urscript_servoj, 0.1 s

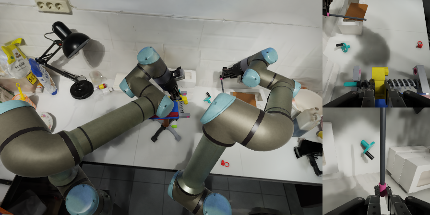R joints 59 -67 86 -115 -58 -30, 709 -370 223, 35 42 -84, -10 91 41, 12. L joints 47 -86 101 -129 -107 -142, 478 -106 304, 8 -48 -88, -99 -10 -3, 17. Camera -96 -38 1053, 56 2 -83, 6 -100 2
servoj([1.0296, -1.1673, 1.4926, -2.0120, -1.0103, -0.5212]) # right
rq_move(219) # right
servoj([0.8153, -1.5023, 1.7566, -2.2488, -1.8624, -2.4703]) # left
rq_move(206) # left

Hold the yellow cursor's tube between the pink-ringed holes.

servoj([1.0334, -1.1667, 1.4905, -2.0074, -1.0067, -0.5185]) # right
rq_move(254) # right
rq_move(255) # left
